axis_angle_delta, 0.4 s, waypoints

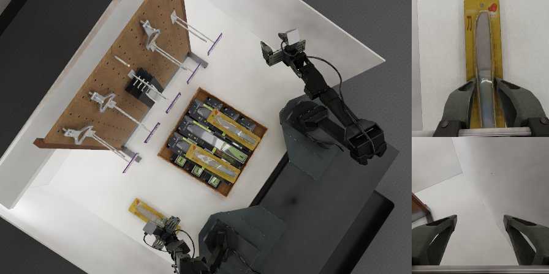R 288 -433 272, 75 -35 -56, -48 -87 -9, 69. L 232 417 40, 42 2 -91, 3 -100 -1, 28. Camera 251 54 1436, 3 -4 -100, -82 -57 0

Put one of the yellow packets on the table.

right position: 0.0 0.0 0.0; rotation: -0.26 -0.94 0.22 0.1
left position: -0.3 -0.2 -1.8; rotation: -0.69 0.24 0.69 1.5; gripper: 0.0
